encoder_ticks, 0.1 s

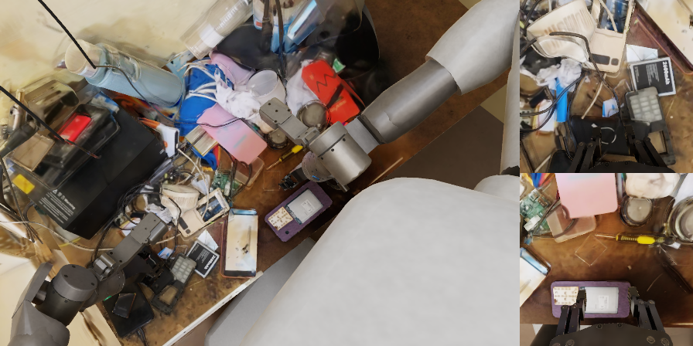R joints 51 66 -101 -129 120 2 -66, 251 -214 103, 25 -3 -97, -12 -99 0, 51. L joints -71 42 112 -90 -40 24 -30, 364 104 49, 0 -41 -91, -100 -1 1, 30. Camera 133 38 940, 20 -23 -95, -76 -65 0
2633,2801,899,575,3413,2072,1302,51,1245,2529,3326,1027,1596,2319,1703,30

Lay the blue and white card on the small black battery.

2633,2801,899,575,3413,2072,1302,50,1247,2519,3328,1037,1602,2297,1696,29
